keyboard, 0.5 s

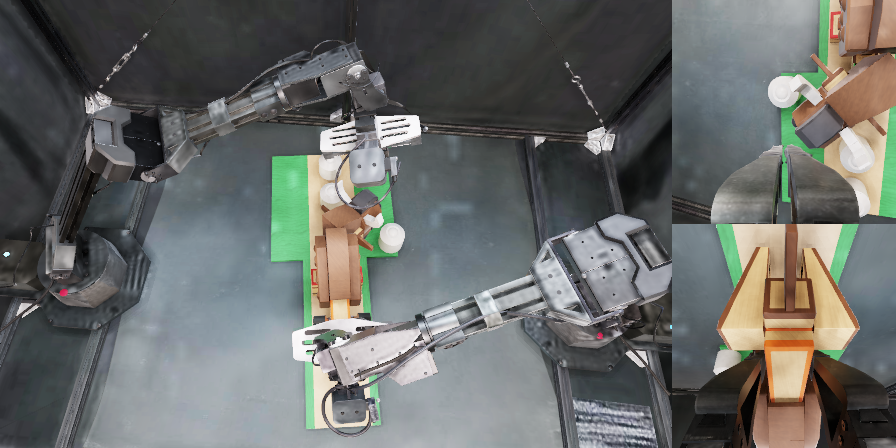R 18 757 185, -2 91 41, -100 1 -6, 31. L 81 648 405, 23 96 -18, -97 23 -4, 0. Camera 867, 1 90 44, 100 -1 0

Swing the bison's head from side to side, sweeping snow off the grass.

R> a1 w23 x31 L> d22 f15 w13 l2
